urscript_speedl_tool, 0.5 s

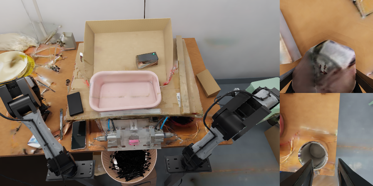R 468 773 416, -11 94 33, 99 7 12, 41. L -571 886 453, -17 94 -30, -79 5 62, 78. Camera 910, 0 82 57, 100 0 0

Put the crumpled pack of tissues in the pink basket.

speedl(in_tool([0.000, 0.000, 0.000, 0.00, 0.00, 0.00]), a=5) # right
rq_move(151) # right
speedl(in_tool([-0.037, -0.137, -0.208, -0.30, -0.07, 0.84]), a=5) # left
rq_move(66) # left
